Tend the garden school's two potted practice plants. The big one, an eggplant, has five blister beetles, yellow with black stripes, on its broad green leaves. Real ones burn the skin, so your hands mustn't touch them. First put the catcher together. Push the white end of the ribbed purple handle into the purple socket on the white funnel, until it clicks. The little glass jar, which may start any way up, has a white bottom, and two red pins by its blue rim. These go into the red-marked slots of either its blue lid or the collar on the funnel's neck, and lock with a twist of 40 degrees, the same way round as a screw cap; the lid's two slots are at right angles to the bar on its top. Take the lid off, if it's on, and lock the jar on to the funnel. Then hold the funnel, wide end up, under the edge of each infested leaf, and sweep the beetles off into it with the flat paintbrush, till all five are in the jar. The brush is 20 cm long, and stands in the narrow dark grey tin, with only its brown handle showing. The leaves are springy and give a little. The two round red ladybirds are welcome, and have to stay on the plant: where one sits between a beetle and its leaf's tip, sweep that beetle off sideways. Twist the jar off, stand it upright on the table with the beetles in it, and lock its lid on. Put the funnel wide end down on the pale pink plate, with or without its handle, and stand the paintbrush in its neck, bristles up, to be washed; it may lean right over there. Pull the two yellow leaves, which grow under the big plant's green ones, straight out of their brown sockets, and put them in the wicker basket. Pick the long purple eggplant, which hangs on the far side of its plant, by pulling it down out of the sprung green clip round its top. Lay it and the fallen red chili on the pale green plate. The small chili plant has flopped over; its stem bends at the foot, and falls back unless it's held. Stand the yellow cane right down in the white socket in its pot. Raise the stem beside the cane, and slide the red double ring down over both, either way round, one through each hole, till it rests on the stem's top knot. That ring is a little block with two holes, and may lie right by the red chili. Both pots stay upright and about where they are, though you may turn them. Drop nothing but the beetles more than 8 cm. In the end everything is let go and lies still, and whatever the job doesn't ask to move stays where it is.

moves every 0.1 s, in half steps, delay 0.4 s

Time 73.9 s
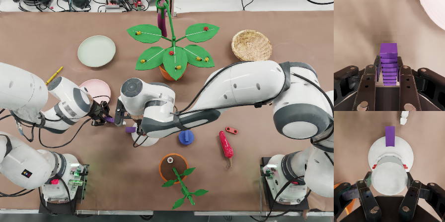C570 R467733317500600497503503600065e578622302 L419755332532594490526502597023e380594288

R498526500
R498526500
R498526500
R498526500
R498526500
R498526500
R496526500500504504490
R496526500500510504490
R496526500500522504490
R498526500500534504490
R500524502500542504490
R502524502500546504490
R504524504500548502490
R506524504500550502490
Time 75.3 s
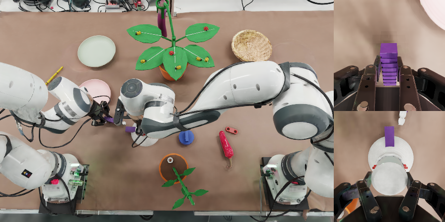C570 R466733317499600498510502600065e578622302 L419755332532594490526502597023e380594288

R508524504498552504490
R508524504498552504490
R510524502496552504490
R514524500496552504490
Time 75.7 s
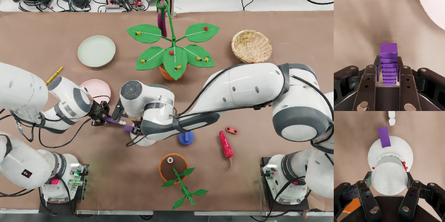C570 R465733317499600499531501595065e577622300 L419755332532594490526502596023e380594288

R514524500496552502490
R516524500496550502490
R518524500496540502490
R518524500496532502490
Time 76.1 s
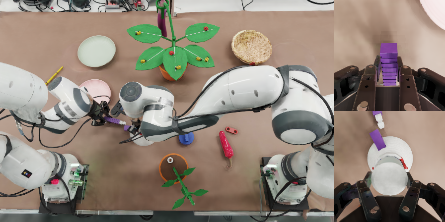C570 R464733317498600501554500584065e576622299 L419755332532594490526502596023e380594288

R518524500496520502490
R518524500496514502490
R520524500494508502490
R520524500494506502490
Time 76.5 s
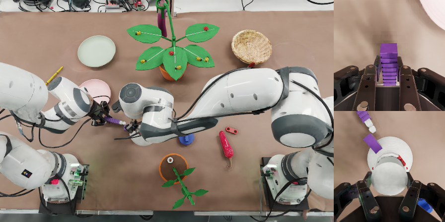C570 R464733317498600502571500570065e576621297 L419755332532594490526502596023e380594288

R520524500494506502490
R520524500494506502490
R520524500494506502490
R520524500494506502490
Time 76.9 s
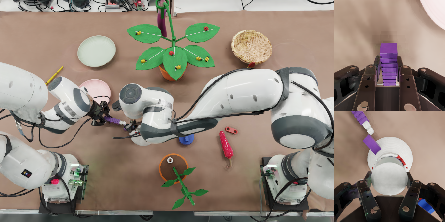C570 R464733317498600502575500567065e575621296 L419755332532594490526502596023e380594288

R520522500496504502490 L512500510500494500490
R518518500496504502490 L524500520500488500490
R516510500 L536500530500480500490
R512500500498502500490 L550500538500474498490
R516488502 L544502532498478498490
R520474504 L534508522498484498490
R534464514 L524512512496490500490
R546454520500500500490 L518516508496492500490
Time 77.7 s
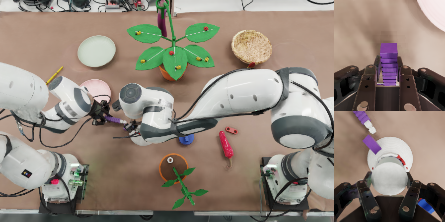C570 R464733317498600502575500566065e575621296 L421754333532594491523501597023e380594288

R560458532 L518516506496492500490
R574466539 L518516506496492500490
R576484545 L518516506496492500490
R568498546494496500490 L518516506496492500490
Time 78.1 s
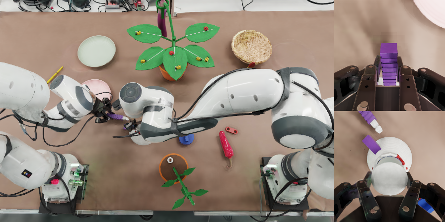C570 R464732319498600503575500566065e576621296 L423753336533594494519500598023e380594287

R550502530494496502490 L518516506496492500490
R534510518494496504490 L516516506496494502490
R524514508494496506490 L512516502
R518514502494496506490 L506514502
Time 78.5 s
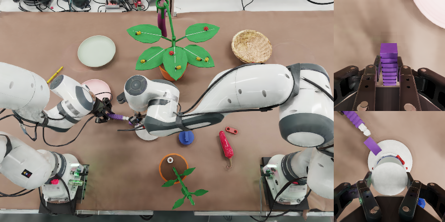C570 R470729326499600505576498565065e579617297 L423753336533594494518500598023e380594288

R516516498494496506490 L502510502
R512516496494496506490 L500504500
R510516496494496506490
R510518496494496506490
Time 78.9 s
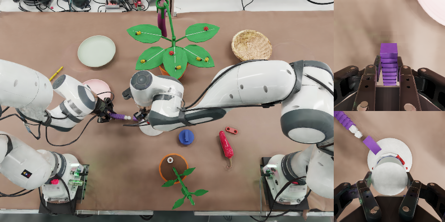C570 R474732330500600505576497565065e581617299 L425754337534594493515502599023e382595289

R510524496494496506490
R510530496494496506490
R510530494494496506490
R510532494494496506490
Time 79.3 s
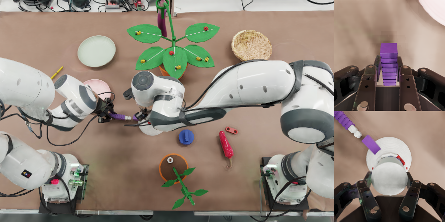C570 R475733331500600505576497565065e581617299 L426755337533594493515502599023e383595290

R512534494494496504490
R512534494494496504490
R512532494494496504490
R512534494494496504490
R512532494494496504490
R512532494494496504490
R512534494494496504490
R512534494494496504490
R512534494494496504490
R512534494494496504490 L502502504
R512534494494496504490 L506504508
R512534494494496504490 L510504510
R512534494494496504490 L514506514
R512532494494496504490 L512506514
R512534494494496504490 L510506512
R512534494494496504490 L508504508
R512532494494496504490 L506504506
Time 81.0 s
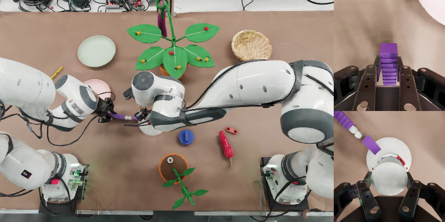C570 R475733331500600505576497565065e581617299 L426755337533594493515502599023e383595291

R512532494494496504490 L504502506
R512532494494496504490 L504502506
R512534494494496504490 L504500506
R512534494494496504490 L506500506
